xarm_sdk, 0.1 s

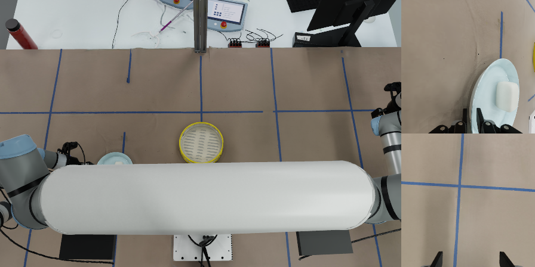R 453 -841 210, -1 -4 -100, 2 -100 4, 88. L 284 519 25, -1 -65 -76, 0 -76 65, 18. Camera -154 17 1636, 36 -1 -93, -2 -100 0
right.set_servo_cartesian([452.9, -840.6, 210.2, 177.8, 0.5, 1.2])
right.set_gripper_position(850)
left.set_servo_cartesian([284.3, 519.2, 25.1, 139.7, 0.1, -0.4])
left.set_gripper_position(175)

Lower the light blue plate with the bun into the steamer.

left.set_servo_cartesian([284.7, 518.3, 23.1, 139.7, 0.1, -0.3])
left.set_gripper_position(1)
